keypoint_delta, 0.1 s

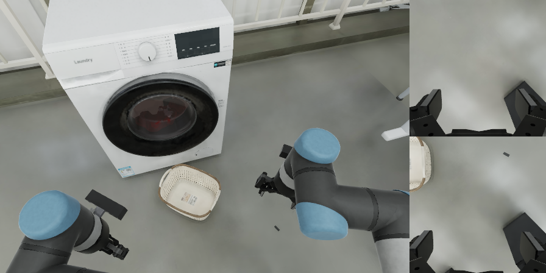R 211 665 246, -2 100 0, 91 2 -41, 85. L -248 662 125, 0 100 3, 89 1 -45, 72. Camera 1273, 0 82 58, 100 0 0

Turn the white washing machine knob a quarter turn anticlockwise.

R500500500 L523467551483507550485479548
